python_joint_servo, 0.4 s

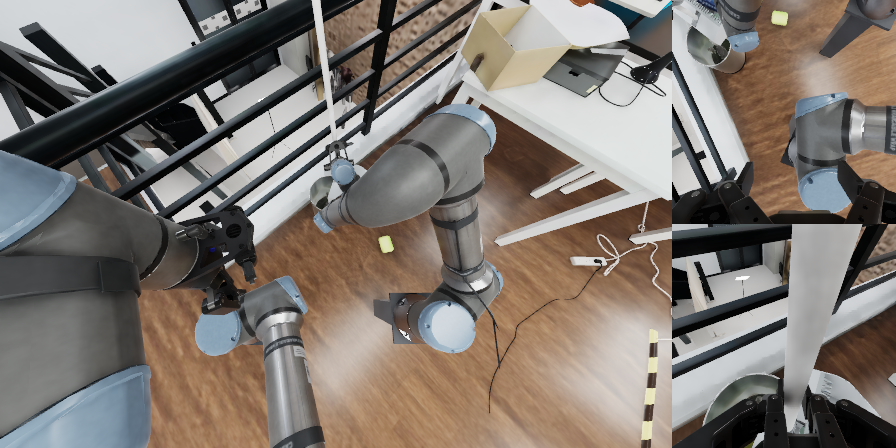R joints -48 -133 -114 12 66 23, 657 -21 531, 66 4 -75, 15 -98 8, 21. L joints -65 -34 -112 -124 90 92, 122 188 922, 0 0 -100, -92 -38 0, 87. Camera 78 -7 1322, 33 0 -94, -1 -100 0
right.servo_j([-0.838, -2.328, -1.994, 0.218, 1.145, 0.403])
right.gripper.move(0.021)
left.servo_j([-1.141, -0.599, -1.950, -2.162, 1.570, 1.598])
left.gripper.move(0.087)

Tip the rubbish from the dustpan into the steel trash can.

right.servo_j([-0.680, -2.371, -2.039, 0.447, 1.372, 0.114])
right.gripper.move(0.000)
